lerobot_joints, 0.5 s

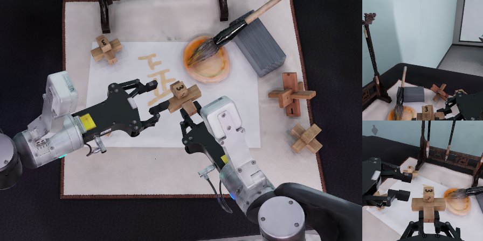R joints 18 42 -63 -127 50 21 -44, 388 -16 145, 81 44 -40, 47 -88 0, 18. L joints -61 65 96 -110 -62 -11 -9, 406 47 181, 45 -85 -26, -88 -47 0, 33. Camera 143 -5 860, 31 1 -95, -3 -100 -2
{"right_j1.pos": 17.9, "right_j2.pos": 42.2, "right_j3.pos": -62.6, "right_j4.pos": -126.9, "right_j5.pos": 49.7, "right_j6.pos": 20.7, "right_j7.pos": -44.1, "right_grip.pos": 25, "left_j1.pos": -60.9, "left_j2.pos": 65.2, "left_j3.pos": 95.6, "left_j4.pos": -110.5, "left_j5.pos": -61.6, "left_j6.pos": -11.0, "left_j7.pos": -8.8, "left_grip.pos": 46}

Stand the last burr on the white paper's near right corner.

{"right_j1.pos": 17.9, "right_j2.pos": 42.2, "right_j3.pos": -62.6, "right_j4.pos": -126.9, "right_j5.pos": 49.7, "right_j6.pos": 20.7, "right_j7.pos": -44.1, "right_grip.pos": 0, "left_j1.pos": -60.6, "left_j2.pos": 62.3, "left_j3.pos": 95.6, "left_j4.pos": -109.5, "left_j5.pos": -61.3, "left_j6.pos": -11.1, "left_j7.pos": -6.5, "left_grip.pos": 45}
